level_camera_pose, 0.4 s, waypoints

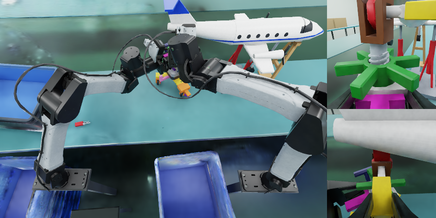R 59 431 503, -6 31 95, 100 2 5, 20. L 36 505 553, 87 -6 48, 49 3 -87, 48. Camera 714, -1 87 49, 100 1 0
R515608376494531595600502505020 L509626388587494548549503413048

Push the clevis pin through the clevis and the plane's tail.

R515607377494532595600503505017 L509626388587494548549503413038
